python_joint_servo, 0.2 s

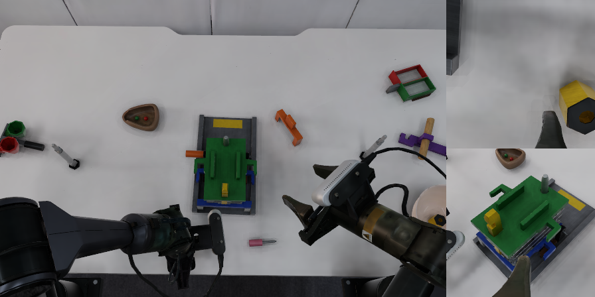R joints 48 41 -22 -18 22 19, 179 -145 250, 58 56 -59, 68 -73 -3, 75. L joints -66 103 -37 1 29 14, 98 88 42, 0 1 -100, -99 -15 0, 46. Camera -1 1 858, 38 0 -92, -1 -100 0
right.servo_j([0.846, 0.708, -0.390, -0.311, 0.385, 0.324])
right.gripper.move(0.075)
left.servo_j([-1.152, 1.796, -0.651, 0.025, 0.512, 0.253])
left.gripper.move(0.046)

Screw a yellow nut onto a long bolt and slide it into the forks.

left.servo_j([-1.149, 1.836, -0.650, 0.026, 0.473, 0.229])
left.gripper.move(0.045)
